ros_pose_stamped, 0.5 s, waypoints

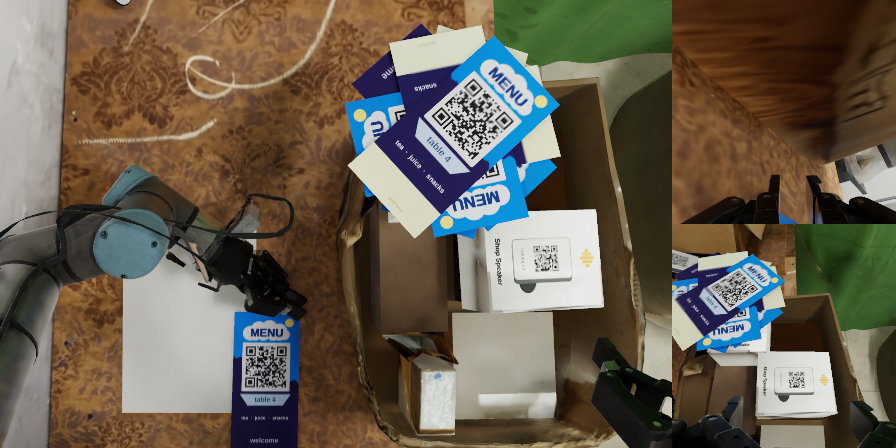R 379 -282 429, 49 1 -87, -3 -100 -2, 88. L 390 34 41, -55 -74 -38, -57 0 82, 25. Camera 444 1 859, 9 -4 -99, 0 -100 4
right_pose: {position: {x: 0.3786, y: -0.2816, z: 0.4287}, orientation: {x: -0.968, y: 0.016, z: -0.251, w: 0.008}}
right_gripper: {position: 0.0876}
left_pose: {position: {x: 0.3897, y: 0.0342, z: 0.0411}, orientation: {x: 0.706, y: -0.440, z: -0.045, w: 0.554}}
left_gripper: {position: 0.0246}

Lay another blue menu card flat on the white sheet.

right_pose: {position: {x: 0.3786, y: -0.2816, z: 0.4287}, orientation: {x: -0.968, y: 0.016, z: -0.252, w: 0.008}}
left_pose: {position: {x: 0.3699, y: -0.0021, z: 0.2147}, orientation: {x: 0.753, y: -0.388, z: 0.065, w: 0.528}}
